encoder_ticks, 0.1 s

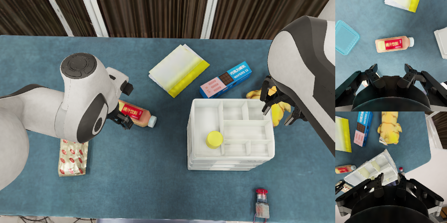R joints 11 -13 -13 -130 0 104 -20, 420 -261 299, -22 5 -98, -43 -90 5, 45. L joints 8 0 -17 -150 1 150 -30, 434 180 114, 1 1 -100, -42 -91 -1, 85. Camera 184 -22 852, 37 4 -93, 9 -100 -1
2172,1898,1902,572,2042,3236,1819,45,2141,2046,1849,346,2056,3758,1704,85

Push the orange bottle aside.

2183,1968,1894,642,2040,3189,1706,45,2136,2162,1859,391,2127,3810,1599,85
